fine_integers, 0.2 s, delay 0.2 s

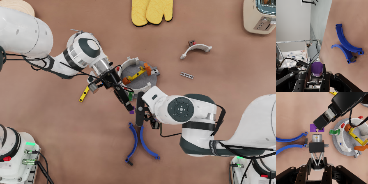R 159 -64 159, 29 20 -94, 96 0 30, 33. L 163 28 175, -73 -60 -33, 29 17 -94, 31. Camera -143 -27 1090, 38 3 -92, 6 -100 0
15856,-6372,15911,20996,21734,5321,3276,16321,2767,17528,-10077,-20039,14516,3063

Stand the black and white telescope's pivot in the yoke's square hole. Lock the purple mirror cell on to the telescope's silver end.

15863,-6374,15913,21032,21726,5315,0,16290,2478,17427,-10008,-20141,14461,45
